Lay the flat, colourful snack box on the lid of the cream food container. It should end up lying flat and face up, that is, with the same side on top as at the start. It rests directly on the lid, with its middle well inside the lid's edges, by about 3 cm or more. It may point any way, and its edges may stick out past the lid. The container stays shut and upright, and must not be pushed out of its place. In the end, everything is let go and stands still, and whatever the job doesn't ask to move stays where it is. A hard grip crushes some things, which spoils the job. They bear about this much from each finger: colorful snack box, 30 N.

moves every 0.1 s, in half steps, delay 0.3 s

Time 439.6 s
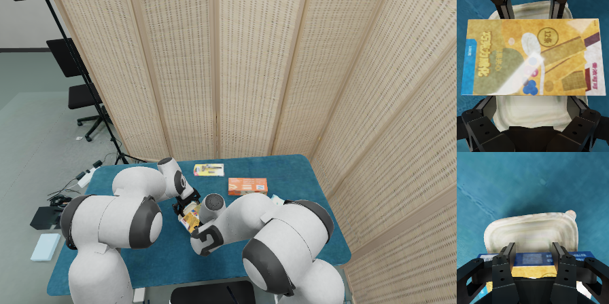C547 R478757364484597517430501429045e535616293 L461758383528594478429505430085e438621306

R478490526510500512500 L515510481489502503500
R485492516509500511500 L508504486489502503500
R493496507507500510500 L503504491490502502500
R500496500506500508500 L494504497490502502500
R507496493504500507500 L487502505492500503500
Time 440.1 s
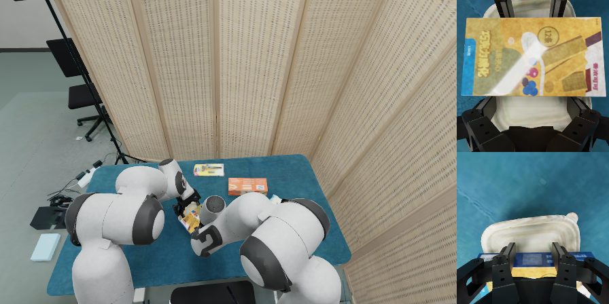C547 R478759365482597519429501429045e535616295 L461761383527593477429504430085e438623308

R512486487503498506500 L482498511493500504500
R519476482 L477494516496500504500
R527458476 L470476524496500504500
R537438469 L461460527497502506500
R541404465503498500540 L457426528497502506500
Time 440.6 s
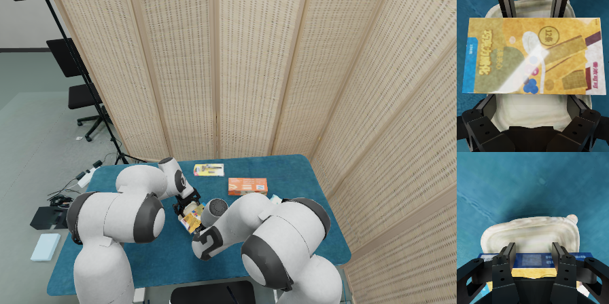C547 R478759364479596521429500430045e536616295 L460760384529592474429502430085e438624310

R544380459501498499540 L456400527497502509500
R544360459501498499540 L455376519497504509500
R541352459501498499528 L458360510499502510500
R537390463501498499515 L465392500499502513500
R531432469 L467430491499500513500
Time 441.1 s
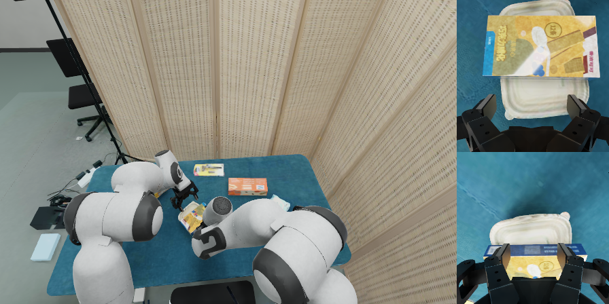C547 R481749362478595521429499430064e541612286 L458752390531591474429503429085e436623309

R526474475 L473466485498500514500
R522498479 L473488483496500513500
R518506484 L473496483496500513500
R515504487 L473496483496500513500
R511500488 L477494487498500511500
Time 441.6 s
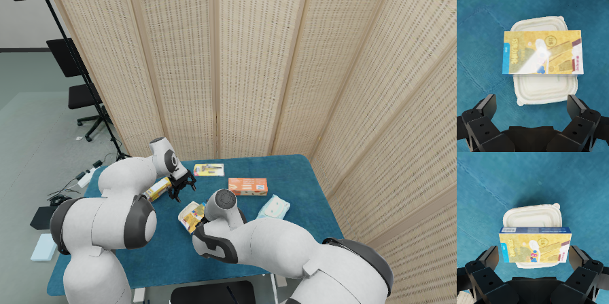C547 R484732359478595523429501429085e550608267 L456737392531591474429505430085e435620304

R507496493 L485492489499500507500
R504492496 L494490492
R503490497 L501490493
R503492497 L503494494
R503496497 L503498494
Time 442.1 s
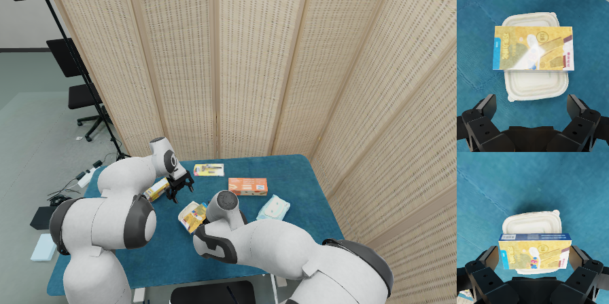C547 R485733358479595521429500430085e549609267 L453738391527592473429500430085e434620304

L501500499
hold
L499502504
L499502504
R496502502 L500502503
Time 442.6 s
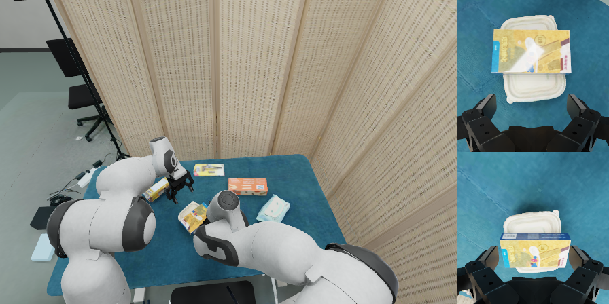C547 R486732357479595522429500429085e550608265 L453736390526593473429500430085e435619302

R496500502 L500502503
R496500502 L500502503
R496500502 L500502503
R496500502 L500502503
R496502502 L500502503
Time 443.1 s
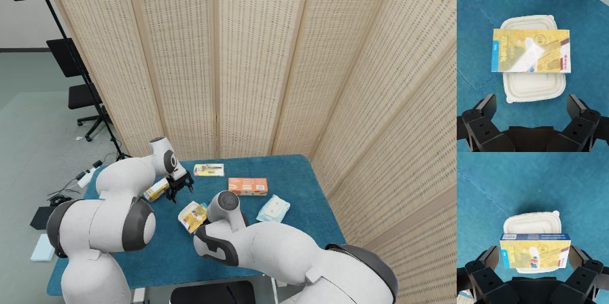C547 R486732357479595522429500429085e550608265 L453736390526593473429500430085e435619302

R496500502 L500502503
R496500502 L500502503
R497500503 L500502503
R497500503 L500502503
R497500503 L500502503
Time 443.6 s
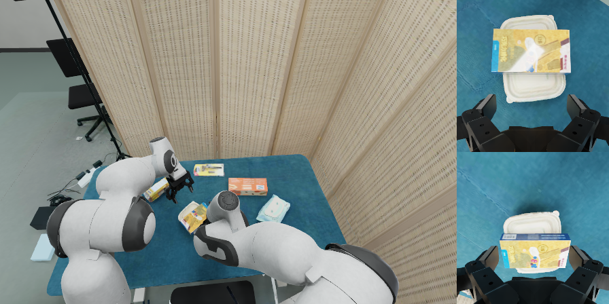C547 R486732357479595522429500429085e550608265 L453736390526593473429500430085e435619302

R497500503 L500502503
L500502503
hold
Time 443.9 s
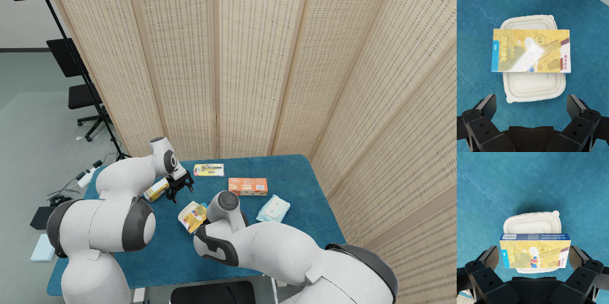C547 R486732357479595522429500429085e550608265 L453736390526593473429500430085e435619302

done
